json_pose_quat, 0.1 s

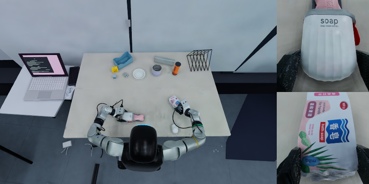R 353 -262 28, 61 42 -67, 56 -83 -1, 60. L 250 130 28, -2 -77 -63, -100 1 2, 67. Camera -85 20 1071, 46 3 -89, 6 -100 0
{"right": {"position": [0.353, -0.262, 0.028], "rotation": [0.121, -0.875, -0.267, -0.386], "gripper": 0.060}, "left": {"position": [0.250, 0.130, 0.028], "rotation": [0.311, 0.640, -0.638, 0.294], "gripper": 0.067}}

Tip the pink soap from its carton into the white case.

{"right": {"position": [0.352, -0.262, 0.022], "rotation": [0.122, -0.875, -0.270, -0.382], "gripper": 0.019}, "left": {"gripper": 0.026}}
